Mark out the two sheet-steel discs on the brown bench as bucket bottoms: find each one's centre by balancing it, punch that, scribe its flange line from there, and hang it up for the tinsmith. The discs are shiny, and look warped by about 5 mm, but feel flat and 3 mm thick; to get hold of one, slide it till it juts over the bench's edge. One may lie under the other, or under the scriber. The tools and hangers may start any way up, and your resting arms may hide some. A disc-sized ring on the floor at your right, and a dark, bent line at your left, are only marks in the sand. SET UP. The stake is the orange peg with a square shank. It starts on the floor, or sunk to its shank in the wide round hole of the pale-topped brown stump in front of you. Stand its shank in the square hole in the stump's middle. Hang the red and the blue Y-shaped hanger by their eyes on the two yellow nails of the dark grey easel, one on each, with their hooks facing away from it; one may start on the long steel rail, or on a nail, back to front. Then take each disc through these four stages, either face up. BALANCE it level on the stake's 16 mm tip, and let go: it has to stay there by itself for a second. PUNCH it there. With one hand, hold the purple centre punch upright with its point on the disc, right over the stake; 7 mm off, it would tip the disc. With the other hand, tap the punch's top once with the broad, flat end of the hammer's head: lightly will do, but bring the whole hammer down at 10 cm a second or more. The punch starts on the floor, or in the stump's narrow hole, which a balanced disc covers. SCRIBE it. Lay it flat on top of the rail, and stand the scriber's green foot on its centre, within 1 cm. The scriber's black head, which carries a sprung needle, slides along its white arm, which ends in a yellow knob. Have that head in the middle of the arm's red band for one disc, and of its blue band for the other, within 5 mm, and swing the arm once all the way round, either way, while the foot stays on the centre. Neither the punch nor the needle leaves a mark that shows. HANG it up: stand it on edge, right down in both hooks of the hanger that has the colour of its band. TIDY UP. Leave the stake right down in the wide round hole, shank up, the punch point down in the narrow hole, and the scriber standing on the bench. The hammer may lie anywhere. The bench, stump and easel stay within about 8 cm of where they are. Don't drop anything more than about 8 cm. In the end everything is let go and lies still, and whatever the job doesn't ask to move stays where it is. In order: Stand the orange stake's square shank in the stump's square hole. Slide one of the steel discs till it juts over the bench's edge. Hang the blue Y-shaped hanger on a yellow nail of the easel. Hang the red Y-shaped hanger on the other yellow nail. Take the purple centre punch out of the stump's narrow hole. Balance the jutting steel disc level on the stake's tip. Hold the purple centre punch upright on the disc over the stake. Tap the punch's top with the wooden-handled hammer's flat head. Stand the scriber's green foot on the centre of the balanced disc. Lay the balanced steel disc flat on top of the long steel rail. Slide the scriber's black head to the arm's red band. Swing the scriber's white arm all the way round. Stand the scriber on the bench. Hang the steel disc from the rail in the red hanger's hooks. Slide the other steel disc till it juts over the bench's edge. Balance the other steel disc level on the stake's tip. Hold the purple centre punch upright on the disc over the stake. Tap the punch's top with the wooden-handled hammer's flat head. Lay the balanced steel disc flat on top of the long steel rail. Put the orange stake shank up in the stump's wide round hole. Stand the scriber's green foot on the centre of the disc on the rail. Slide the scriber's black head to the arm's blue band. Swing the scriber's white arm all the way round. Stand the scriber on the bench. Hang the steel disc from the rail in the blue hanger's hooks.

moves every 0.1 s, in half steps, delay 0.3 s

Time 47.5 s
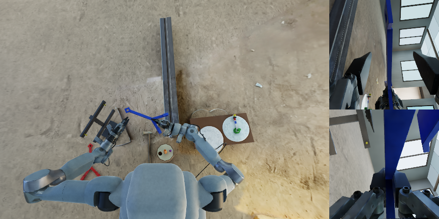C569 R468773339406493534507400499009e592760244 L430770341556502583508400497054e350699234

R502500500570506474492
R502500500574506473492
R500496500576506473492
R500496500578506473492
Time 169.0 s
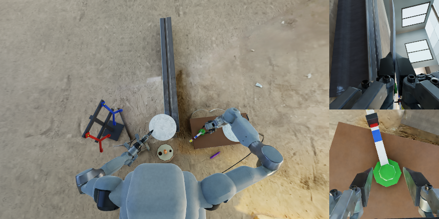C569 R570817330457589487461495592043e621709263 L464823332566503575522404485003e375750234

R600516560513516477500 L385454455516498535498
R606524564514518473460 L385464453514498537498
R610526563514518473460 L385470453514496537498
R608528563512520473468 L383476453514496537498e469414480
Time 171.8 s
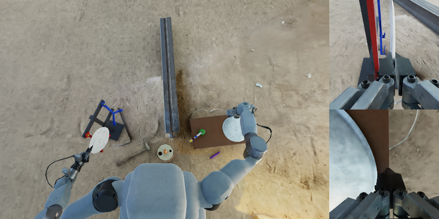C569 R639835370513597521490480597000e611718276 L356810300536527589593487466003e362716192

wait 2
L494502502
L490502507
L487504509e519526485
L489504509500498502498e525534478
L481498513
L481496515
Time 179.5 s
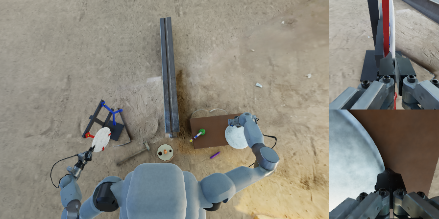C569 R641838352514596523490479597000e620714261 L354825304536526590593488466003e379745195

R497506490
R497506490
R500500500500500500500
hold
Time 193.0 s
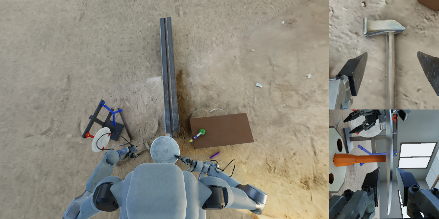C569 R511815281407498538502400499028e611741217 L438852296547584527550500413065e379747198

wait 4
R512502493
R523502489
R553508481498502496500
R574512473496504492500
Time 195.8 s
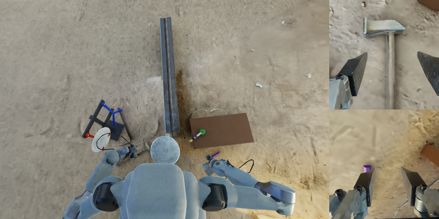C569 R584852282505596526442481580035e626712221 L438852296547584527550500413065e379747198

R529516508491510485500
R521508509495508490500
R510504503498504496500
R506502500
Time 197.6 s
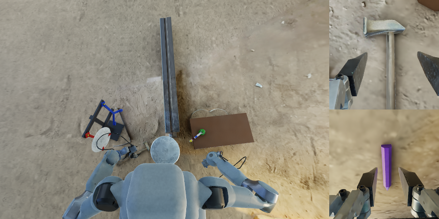C569 R596862284527595514450501586030e619730221 L438852296547584527550500413065e379747198

R502512502500498500500
R504512502
R504512502
R504510504
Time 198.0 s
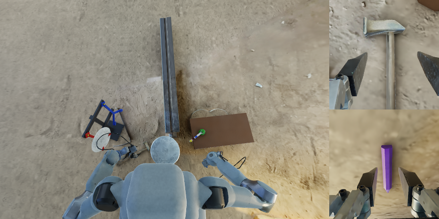C569 R596864285526595514449501586030e618732221 L438852296547584527550500413065e379747198

R502510504
R504512504
R502512502502500498500
R504510502
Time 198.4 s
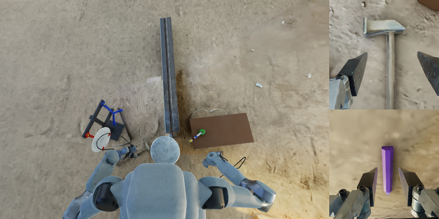C569 R597866285527595514449501586030e617733221 L438852296547584527550500413065e379747198

R502512500
R504510502
R502510502
R502510502
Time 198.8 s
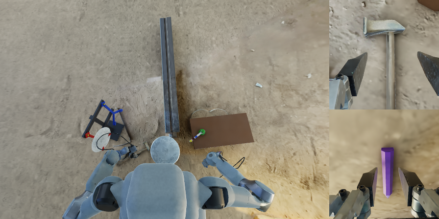C569 R598869285527595515449501586030e616735221 L438852296547584527550500413065e379747198

R502510502
R502510502
R502510504
R502510502
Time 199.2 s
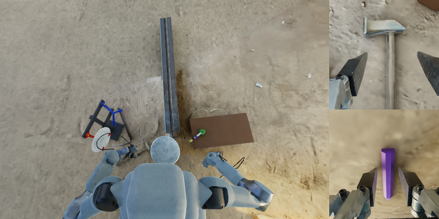C569 R598871285527595515449501586030e616736221 L438852296547584527550500413065e379747198

R502504502
hold
R500500500500500500470
R500500500500500500470
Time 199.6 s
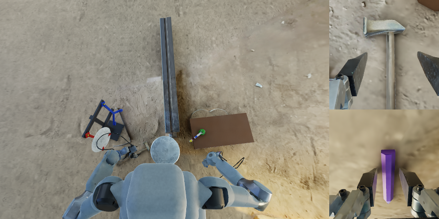C569 R599872286527595515449501586030e615737221 L438852296547584527550500413065e379747198

R500500500500500500480
R500500500500500500485
R500500500500500500485
R500500500500500500485 L498512500500500500468
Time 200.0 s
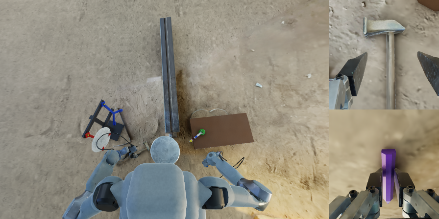C569 R599872286527595515449501586015e615737221 L438852296547584527550500413065e379747198

L494524498500500500468
L488554493500500500477
L481576489500500500493
L483586487
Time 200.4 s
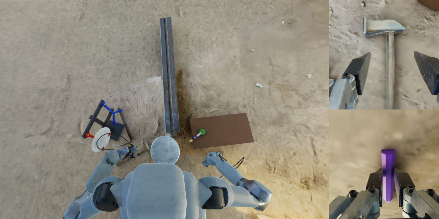C569 R599872286527595515449501586015e615737221 L438854296547584527550500413040e380748199

L485582491
L496558500
L504538506
L507520510
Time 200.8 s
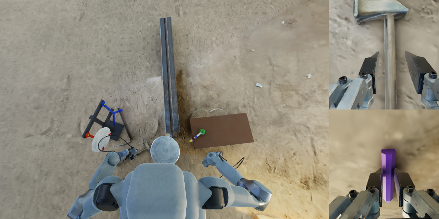C569 R599872286527595515449501586015e615737221 L436866294548584527549500413033e383752201

L506512508
L500508504
L500504502
L498502502
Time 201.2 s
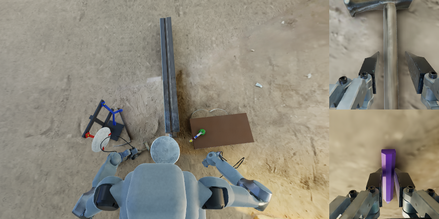C569 R599872286527595515449501586015e615737221 L437873295547584527549500413033e386755203

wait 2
L500504502
L502506504
L502508504
L502508504
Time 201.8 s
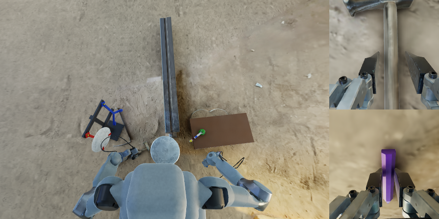C569 R599872286527595515449501586015e615737221 L437874295547584527550500413033e387756204

L502510504
L504510504
L502504502
L500500500
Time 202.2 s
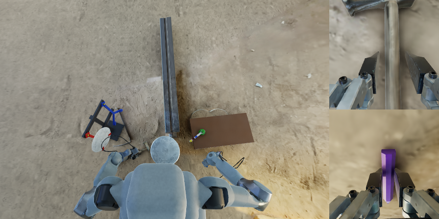C569 R599872286527595515449501586015e615737221 L438876296547584527550500413033e387757205

L500500500
hold
hold
hold
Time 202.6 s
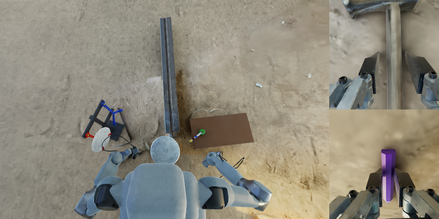C569 R599872286527595515449501586015e615737221 L438876297547584527550500413033e388757205

L500500500500500500467
L500500500500500500467
L500500500500500500478
L498500500502500500483
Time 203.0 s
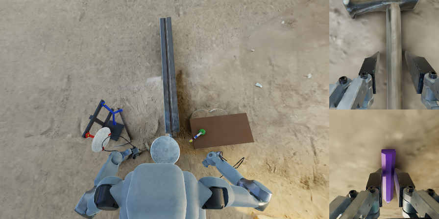C569 R599872286527595515449501586015e615737221 L438876297547584527550500413028e388757205

L498500500502500500483
L498500500500500500483
hold
hold
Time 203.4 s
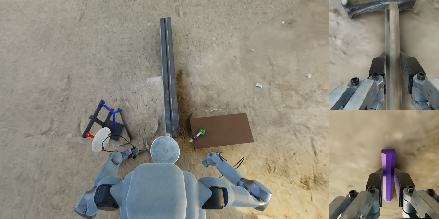C569 R599872286527595515449501586015e615737221 L438876296547584527549500413018e388757205

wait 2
R498486498
R494474496
R482442495500500502490
R472418494498502506490
R448398499497504516490
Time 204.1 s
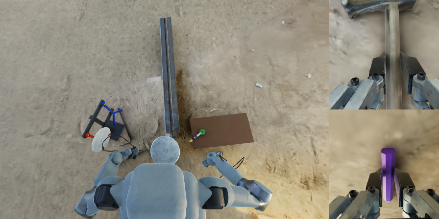C569 R599870286528595515449501586015e617734221 L438876296547584527549500413018e388757205

R426388505494506526490
R417382511494506530490
R417380513494506530490
R416382509494506532490
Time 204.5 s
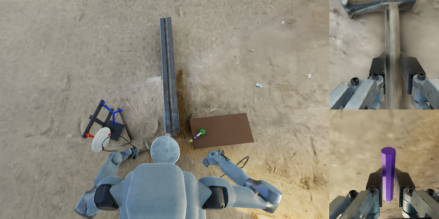C569 R590852284518598510453499588015e622722222 L438876296547584527549500413018e388757205

R419382511494506532490
R421382511494506530490
R421384511494506528490
R420386509494506530490
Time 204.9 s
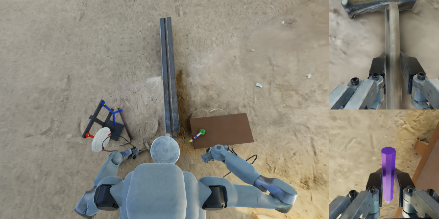C569 R573829285495600504460494591015e628704226 L438876296547584527549500413018e388757205

R420390509494506530490
R420402509494508530490
R414412509494508534490e493440516
R408428508492508537490e498486504
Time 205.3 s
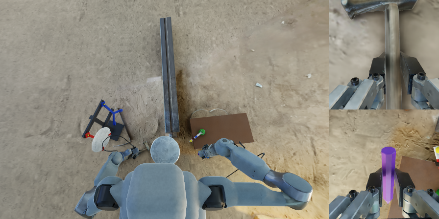C569 R558809286475597499466492594015e629686231 L438876296547584527549500413018e388757205

R404440508490510537490
R396456506489512541490
R394468511489512543490
R386482511489514547490
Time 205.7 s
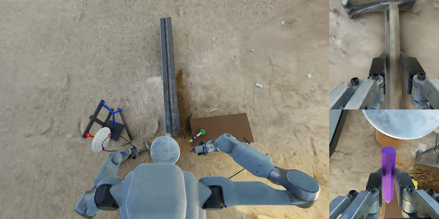C569 R537791287448585496477490597015e629683232 L438876296547584527549500413018e388757205

R382492511487514549490
R380496509487514549490e450670465
R380498511487514549490
R400506506489512541490
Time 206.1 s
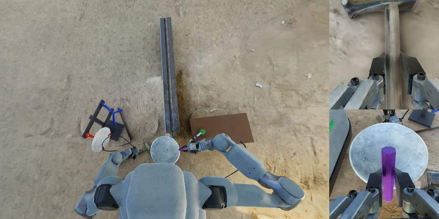C569 R514786289423564495488493599015e626709226 L438876296547584527549500413018e388757205

R418516505488510535490
R456526505493506518490
R484534503496502506490
R500526502
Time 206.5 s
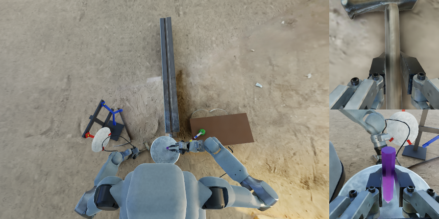C569 R493787291407537498498499600015e616734221 L438876296547584527549500413018e388757205

R500516500
R500506500
hold
hold
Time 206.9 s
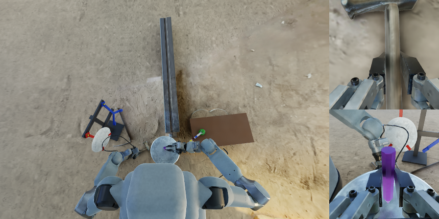C569 R492792291406535499499500600015e612741220 L438876296547584527549500413018e388757205

hold
R500506498
R500510496
R500514496
R500512498
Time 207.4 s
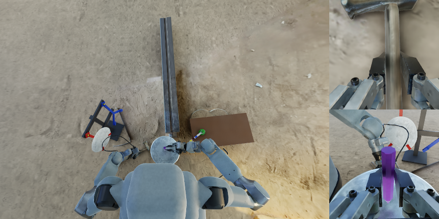C569 R491792291406535499499500600016e612741220 L438876296547584527549500413018e388757205

R500510498
R500508498
R500508498
R500508500
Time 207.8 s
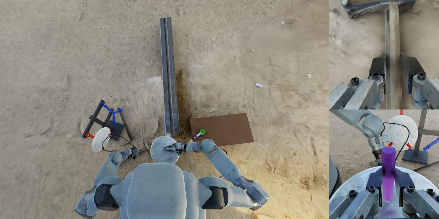C569 R491795291406535499499500600016e611742220 L438876296547584527549500413018e388757205

R500508500
R502508500
R500500500
hold
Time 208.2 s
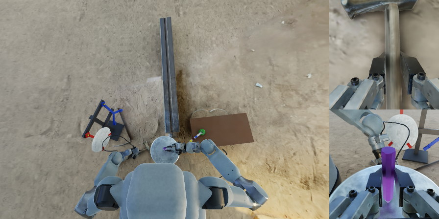C569 R491795291406534499499500600016e611742220 L438876296547584527549500413018e388757205

R500498500
hold
hold
hold
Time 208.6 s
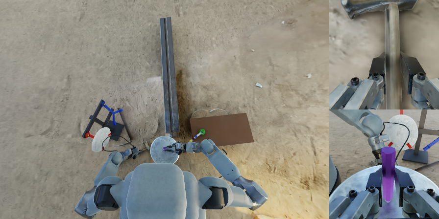C569 R491795291406534499499500600016e611743220 L438876296547584527549500413018e388757205

hold
hold
hold
R500502500
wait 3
R500516500
R500518500
R502516498
R506514498
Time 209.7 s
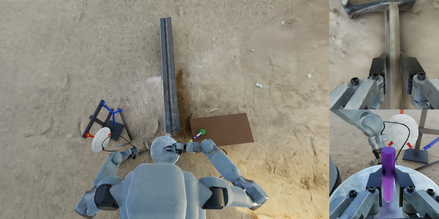C569 R491795291406534499499499600016e611743220 L438876296547584527549500413018e388757205

R506514498
R506514498
R506512498
R506512498
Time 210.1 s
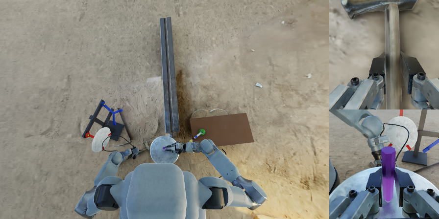C569 R490795291406533499499499600016e610743220 L438876296547584527549500413018e388757205

R506510498
R506510498
R506508498
R506506498
R506506498
R504506498
R502506498
R502504496
R502504498 L496488498
